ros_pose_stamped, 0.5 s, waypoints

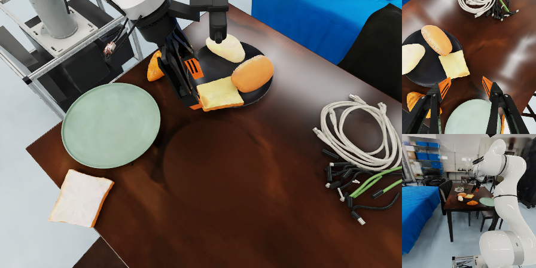R 816 4 91, 40 16 -90, 67 -72 17, 106. Camera 1087 -282 633, -31 33 -89, 74 68 0
pose: {position: {x: 0.8156, y: 0.0043, z: 0.0909}, orientation: {x: 0.902, y: 0.372, z: 0.219, w: 0.003}}
gripper: {position: 0.1057}

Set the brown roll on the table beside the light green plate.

pose: {position: {x: 0.8321, y: 0.1369, z: 0.1088}, orientation: {x: 0.735, y: 0.632, z: 0.240, w: -0.052}}
gripper: {position: 0.1023}
